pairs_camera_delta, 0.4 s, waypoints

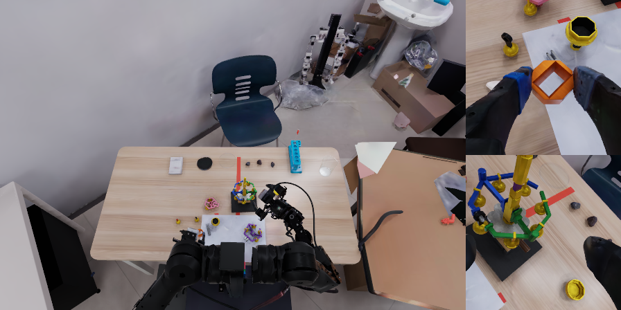R 114 163 1135, -54 -35 77, 64 -76 10, 80. L -144 336 1173, 28 -43 86, 95 26 -18, 32. Camera 1249, -2 -53 -85

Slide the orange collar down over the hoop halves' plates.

R: position x=+13 y=+17 z=-15 rotation rx=+21.2 ry=-4.1 rz=-16.9 grip=+1 | L: position x=+46 y=-72 z=-43 rotation rx=-0.4 ry=+3.3 rz=+4.3 grip=-32
